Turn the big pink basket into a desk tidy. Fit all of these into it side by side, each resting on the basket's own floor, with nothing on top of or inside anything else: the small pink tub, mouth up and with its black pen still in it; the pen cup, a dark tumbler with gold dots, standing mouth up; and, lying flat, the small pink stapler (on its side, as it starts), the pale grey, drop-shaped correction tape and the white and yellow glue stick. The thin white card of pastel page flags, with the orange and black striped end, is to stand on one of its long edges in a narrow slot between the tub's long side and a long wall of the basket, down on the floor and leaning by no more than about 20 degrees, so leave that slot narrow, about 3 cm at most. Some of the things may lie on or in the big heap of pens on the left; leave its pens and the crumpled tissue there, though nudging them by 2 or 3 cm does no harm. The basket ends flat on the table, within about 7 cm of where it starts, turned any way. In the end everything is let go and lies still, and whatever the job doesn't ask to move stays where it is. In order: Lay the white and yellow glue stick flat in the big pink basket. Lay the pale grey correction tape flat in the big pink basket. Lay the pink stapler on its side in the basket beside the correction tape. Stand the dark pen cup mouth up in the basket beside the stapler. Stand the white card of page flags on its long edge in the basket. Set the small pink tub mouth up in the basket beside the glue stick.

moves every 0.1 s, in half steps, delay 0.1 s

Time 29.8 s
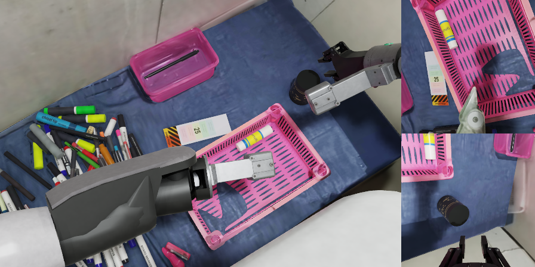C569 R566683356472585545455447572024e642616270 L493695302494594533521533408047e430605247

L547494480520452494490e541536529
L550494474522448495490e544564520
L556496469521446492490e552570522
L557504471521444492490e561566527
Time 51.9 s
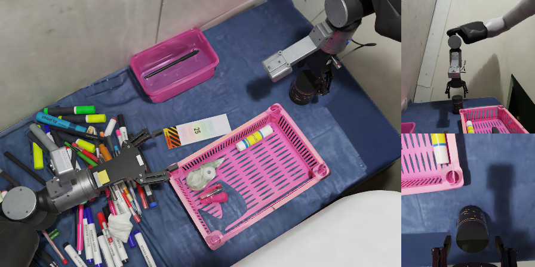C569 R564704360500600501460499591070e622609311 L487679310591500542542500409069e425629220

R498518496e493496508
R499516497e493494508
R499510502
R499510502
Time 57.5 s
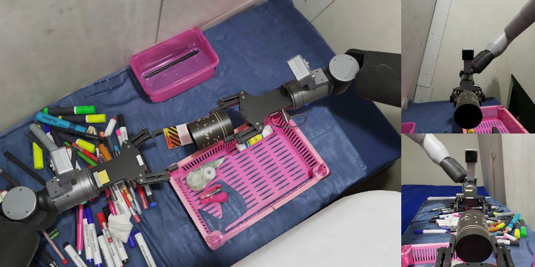C569 R510680321409503459459500591054e615628306 L487679310591500542542500409069e425629220

R491498495
R496498500
hold
hold
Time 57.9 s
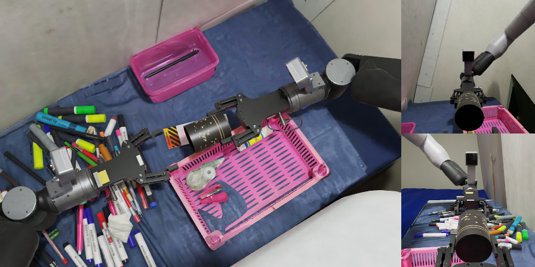C569 R509680320409501459459500591054e614629306 L487679310591500542542500409069e426630220

hold
L522500511
L540500519
L545498518
L527500509
L521500508
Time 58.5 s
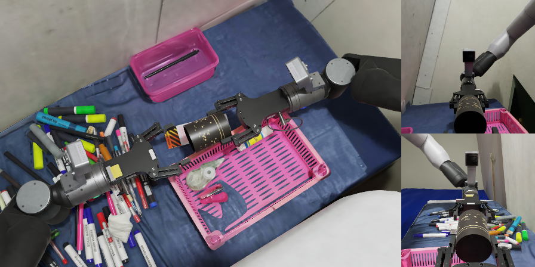C569 R509680320409501459459500591054e614629306 L494679313591500542542501409069e427631222

L521500508
L523500509
L519500507
L516500508
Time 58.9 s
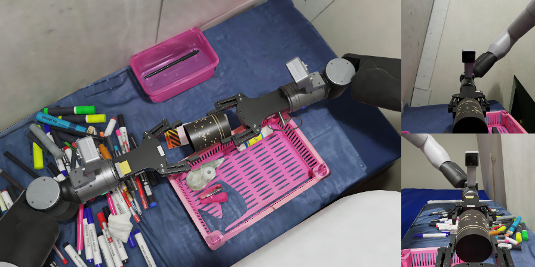C569 R509680320409501459459500591054e614629306 L497679315591500542542501409069e428631224

L515500507
L515500507
L515502507
L510502503
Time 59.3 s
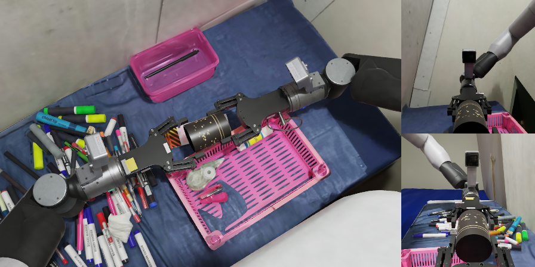C569 R509680320409501459459500591054e614629306 L500679316591500542542501409069e429632225

L504502500
hold
hold
hold
L500502500498500499473
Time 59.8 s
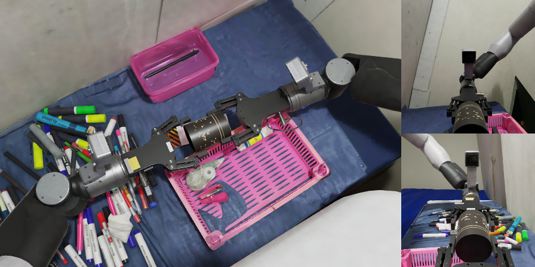C569 R509680320409501459459500591054e614629306 L501679316591500542542501409069e429632225

L500500500498500499473
L500500500500500500482
L500500500500500500485
L500500500500500500485
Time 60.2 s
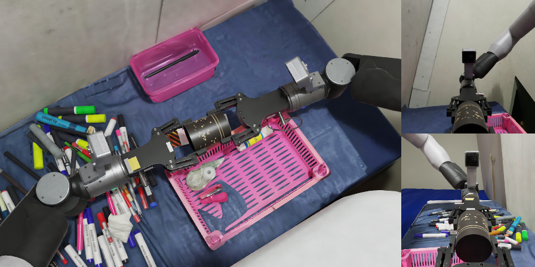C569 R509680320409501459459500591054e614629306 L501679316591500542542500409059e429632225

L500500500500500500485
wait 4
R498500499499500502514
R500500500499500502513
R500502500500500500510
hold
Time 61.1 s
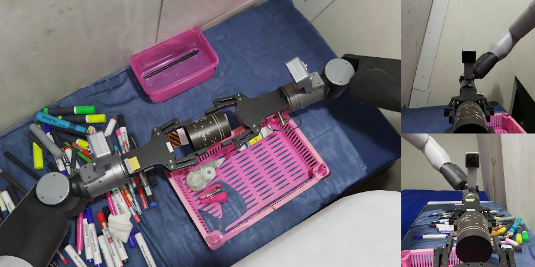C569 R509679320409500459459500591066e614630306 L501679316591500542542500409059e429632225

hold
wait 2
R528502512
R554502526502500497500
R560504532501502494500
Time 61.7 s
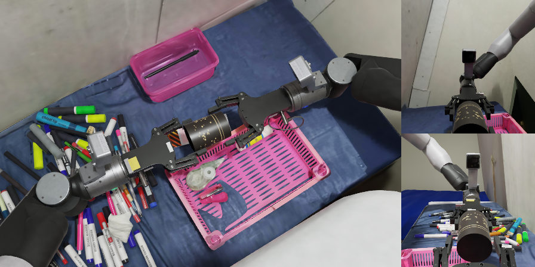C569 R513679322409500458458500591066e616628306 L501679316591500542542500409058e429632225

R550506533507502481500
R545512534510502468500
R535504535513504463500 L503504490490500513490
R524504531514504462500 L510508480481498524490
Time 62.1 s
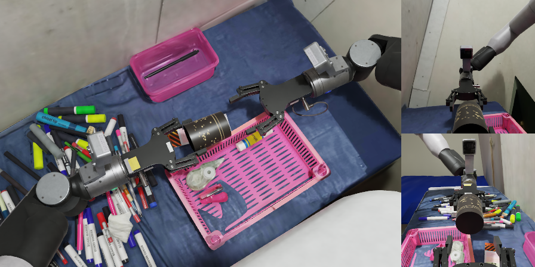C569 R522682329410521461461503592066e621620307 L501681316591505542542498409058e427629224

R518502525514502464500 L509500473481498528490
R518502525514502464500 L511500470481498528490
R518502525513502463500 L513500471479498527490
R517500526514502464500 L513500471478498529490
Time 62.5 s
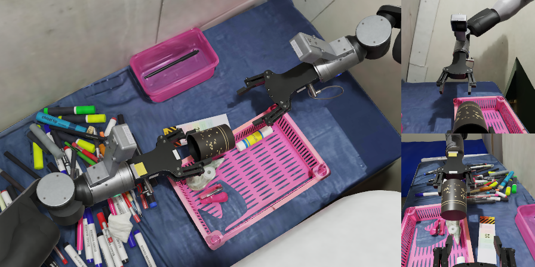C569 R526684334419548466463505593066e625610307 L503683311586530542546493411058e420620220

R514500527514502464500 L512500472480498530490
R514498527514504464500 L512500472480498530490e485470491
R513498529516504465500 L513500471478498529490e490476497
R514498527516504465500 L515496474481498528490
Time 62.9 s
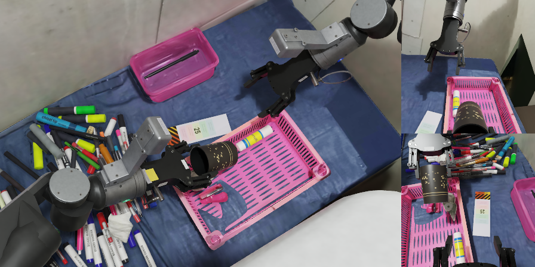C569 R530686339435572474467505594066e627605308 L505685304575555536550488414058e417613219

R512498526515504467500 L513496478482496529490
R512500526515504467500 L517498475481496528490
R511500525516504465500 L519500472481496528490
R505500522515504467500 L517500475482496529490
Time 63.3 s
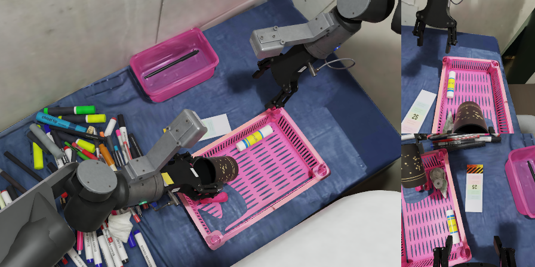C569 R535688346456589485473503596066e625605310 L507687299559575529557487419058e417610223

R505500519512502468500 L519498476482496529490
R506502518512502468500 L519498476484496530490
R497498510508502484500 L520500475485496528490e529520548
R491496499 L520500475485496528490
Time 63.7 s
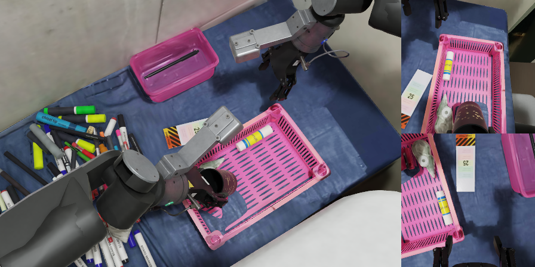C569 R536688350475597494475500597066e621607313 L508688294539590520564490424058e422611232

L523502474482494529490
L523502477482494529490
L523504477483494527490e552468585
L518504478484494530490e557420600
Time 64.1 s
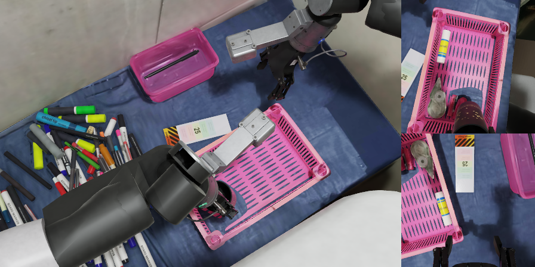C569 R536688349475597494475500597066e620607313 L513690287519598508570492429058e431614244

L504526486488496532490
L502542492492498525490
L502538489492498516490e547476542
L502532497496498507490e528484526
